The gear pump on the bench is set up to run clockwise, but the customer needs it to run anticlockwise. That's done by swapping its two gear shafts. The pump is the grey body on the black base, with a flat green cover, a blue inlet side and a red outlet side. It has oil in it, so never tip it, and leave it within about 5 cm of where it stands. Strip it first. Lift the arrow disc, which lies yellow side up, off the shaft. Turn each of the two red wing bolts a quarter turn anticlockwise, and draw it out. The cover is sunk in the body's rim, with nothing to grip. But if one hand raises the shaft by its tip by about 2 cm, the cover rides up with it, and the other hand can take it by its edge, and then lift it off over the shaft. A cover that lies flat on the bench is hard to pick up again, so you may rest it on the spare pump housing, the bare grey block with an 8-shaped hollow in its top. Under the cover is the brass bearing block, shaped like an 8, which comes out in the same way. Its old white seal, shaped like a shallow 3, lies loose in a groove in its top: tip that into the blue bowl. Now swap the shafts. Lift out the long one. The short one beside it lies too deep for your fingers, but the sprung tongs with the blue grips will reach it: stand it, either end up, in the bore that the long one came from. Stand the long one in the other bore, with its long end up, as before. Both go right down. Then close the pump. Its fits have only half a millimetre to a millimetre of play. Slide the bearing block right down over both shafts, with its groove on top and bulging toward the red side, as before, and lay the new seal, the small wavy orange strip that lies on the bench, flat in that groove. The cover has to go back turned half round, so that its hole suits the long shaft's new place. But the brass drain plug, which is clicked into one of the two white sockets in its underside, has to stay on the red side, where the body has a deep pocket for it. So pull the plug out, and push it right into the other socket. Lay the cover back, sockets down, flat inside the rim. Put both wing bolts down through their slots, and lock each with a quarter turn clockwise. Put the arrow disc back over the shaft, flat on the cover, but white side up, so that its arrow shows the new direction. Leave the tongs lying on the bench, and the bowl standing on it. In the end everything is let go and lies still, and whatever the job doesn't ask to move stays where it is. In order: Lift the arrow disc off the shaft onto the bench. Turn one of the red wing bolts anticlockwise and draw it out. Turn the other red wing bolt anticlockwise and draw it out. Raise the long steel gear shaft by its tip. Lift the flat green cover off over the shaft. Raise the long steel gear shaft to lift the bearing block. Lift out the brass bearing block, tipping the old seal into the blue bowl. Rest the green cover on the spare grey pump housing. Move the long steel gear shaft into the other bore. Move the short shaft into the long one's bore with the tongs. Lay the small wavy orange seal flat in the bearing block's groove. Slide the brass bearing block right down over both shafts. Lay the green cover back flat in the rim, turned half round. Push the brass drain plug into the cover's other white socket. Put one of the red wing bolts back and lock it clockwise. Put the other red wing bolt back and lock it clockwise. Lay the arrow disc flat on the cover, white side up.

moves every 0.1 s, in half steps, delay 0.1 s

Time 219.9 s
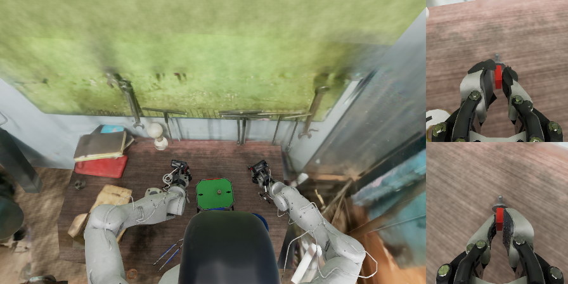C561 R560794379451548573583501555008e617721271 L474795380514545588599501484008e417711292

R501502498498500499493 L496500502500500500492
hold
hold
R501478498 L500476500
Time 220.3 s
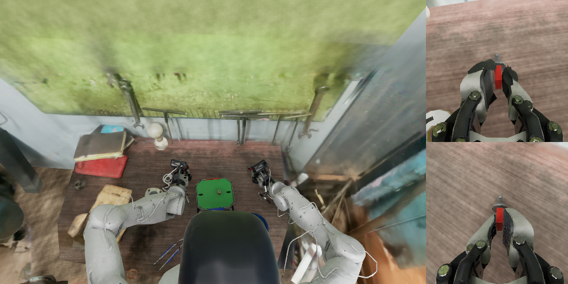C561 R560794379451548573583501555008e618721271 L474795381514545588599501484008e417710293

R501454498 L500452500
R500458506 L502462501
R498476509 L504486501
R499492504
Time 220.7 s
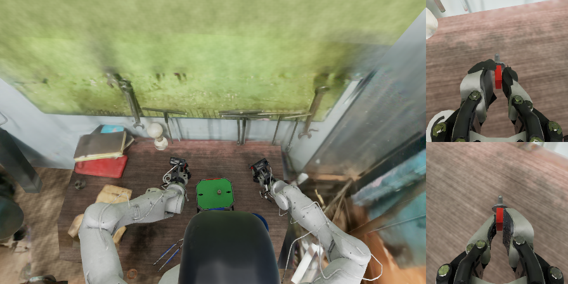C561 R560789378452549572583501555008e620719270 L473789381514545588599501484008e415707293

R499492504
R499492504
R500492506
R502494504
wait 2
